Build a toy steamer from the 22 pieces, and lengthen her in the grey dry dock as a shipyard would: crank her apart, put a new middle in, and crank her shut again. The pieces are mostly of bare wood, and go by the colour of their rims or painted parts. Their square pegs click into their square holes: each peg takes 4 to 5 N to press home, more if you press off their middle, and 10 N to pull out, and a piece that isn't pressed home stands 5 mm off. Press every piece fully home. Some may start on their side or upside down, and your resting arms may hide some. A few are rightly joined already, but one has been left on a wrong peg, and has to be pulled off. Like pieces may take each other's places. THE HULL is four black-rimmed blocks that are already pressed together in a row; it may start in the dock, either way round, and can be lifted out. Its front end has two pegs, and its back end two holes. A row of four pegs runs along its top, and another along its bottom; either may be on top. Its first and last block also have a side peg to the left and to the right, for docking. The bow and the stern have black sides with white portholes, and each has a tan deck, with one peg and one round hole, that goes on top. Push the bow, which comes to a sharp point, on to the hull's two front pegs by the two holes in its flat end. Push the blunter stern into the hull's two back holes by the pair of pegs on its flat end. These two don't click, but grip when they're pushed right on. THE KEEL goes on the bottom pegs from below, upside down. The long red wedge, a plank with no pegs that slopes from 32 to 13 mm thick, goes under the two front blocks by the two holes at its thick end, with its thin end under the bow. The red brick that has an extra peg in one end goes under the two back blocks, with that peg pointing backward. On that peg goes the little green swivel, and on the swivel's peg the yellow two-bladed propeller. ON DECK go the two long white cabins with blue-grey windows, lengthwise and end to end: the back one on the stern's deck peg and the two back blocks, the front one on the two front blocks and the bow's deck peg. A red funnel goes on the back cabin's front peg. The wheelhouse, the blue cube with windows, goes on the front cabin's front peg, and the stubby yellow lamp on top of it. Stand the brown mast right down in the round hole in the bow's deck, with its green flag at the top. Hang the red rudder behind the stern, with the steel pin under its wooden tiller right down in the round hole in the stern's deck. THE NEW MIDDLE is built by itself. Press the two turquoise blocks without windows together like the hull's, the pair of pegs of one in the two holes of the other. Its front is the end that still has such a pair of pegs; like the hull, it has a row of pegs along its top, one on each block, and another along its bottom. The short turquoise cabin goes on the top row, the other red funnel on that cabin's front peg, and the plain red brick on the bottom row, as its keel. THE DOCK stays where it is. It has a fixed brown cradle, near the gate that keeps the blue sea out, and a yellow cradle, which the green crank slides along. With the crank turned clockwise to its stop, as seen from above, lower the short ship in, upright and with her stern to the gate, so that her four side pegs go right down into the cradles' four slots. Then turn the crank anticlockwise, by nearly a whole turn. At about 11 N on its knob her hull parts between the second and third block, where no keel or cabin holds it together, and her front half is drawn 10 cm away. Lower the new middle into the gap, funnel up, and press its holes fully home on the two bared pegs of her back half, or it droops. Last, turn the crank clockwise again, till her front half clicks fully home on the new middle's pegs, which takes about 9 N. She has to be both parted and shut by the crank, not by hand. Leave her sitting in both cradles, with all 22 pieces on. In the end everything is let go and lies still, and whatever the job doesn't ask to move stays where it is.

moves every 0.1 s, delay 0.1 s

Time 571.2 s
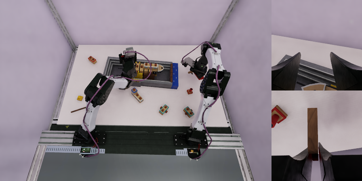C561 R596720392486599501533503594010 L471688429474482595596499527060

R449468514512495521491 L478516519500494500500
R446466516513494522491 L483513516501496499500
R444465517513494523491 L488508513502497498500
R449465517513495522491 L491505511502498498500
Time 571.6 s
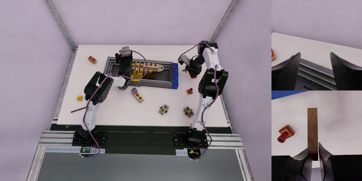C561 R584719395470595504529505596010 L465691432469483594595501531060

R446466518513494523491 L494504510502498498500
R443468518513494525491 L496505509
R449469518513495523491 L497506508
R446473520513494524491 L497506508
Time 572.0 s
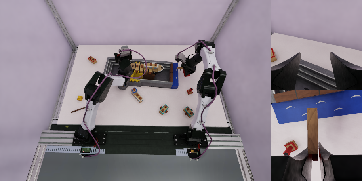C561 R572716397454589507524505597010 L465691433469483593595500532060

R448476519512494524491 L497507508
R452479518511495522491 L497506508
R455483516510495521491 L497506507
R460487513508495519491 L497506507
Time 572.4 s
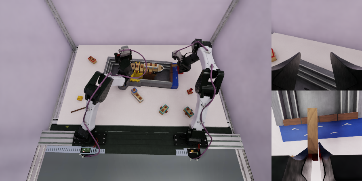C561 R562714401442581511519500598010 L465691433469483593595501532060

R464490511506496518491 L497506507
R468492508505496516491 L497506507
R472493507504497514491 L497506507
R474494505503497513491 L497506507
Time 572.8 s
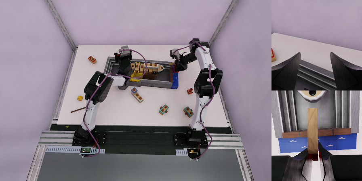C561 R557713403435575513517498599010 L465691433468483593595500532060

R475493506503497512491 L498503504
R475493505502497512491 L499500502
R475494505502497512491 L501497501
R477493504502497512491 L501497501
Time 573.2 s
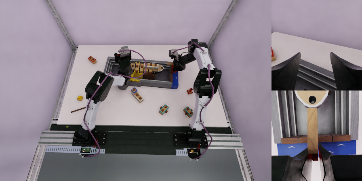C561 R554715404432572512516498599010 L464693434468483593594501533060

R480491504503498511491 L501497501
R482490503503498510491 L501498500
R484490502502498509491 L501498500
R485488502502498509491
